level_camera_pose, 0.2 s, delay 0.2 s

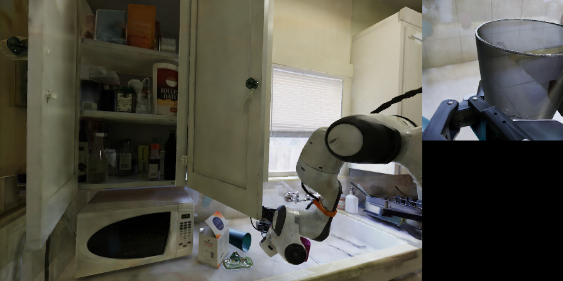R 305 426 872, 7 19 98, 100 1 -7, 74. Camera 743, 0 1 100, 100 -3 0
R576607468507519598600501493074

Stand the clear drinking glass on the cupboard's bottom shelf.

R565570456501521598600500499034
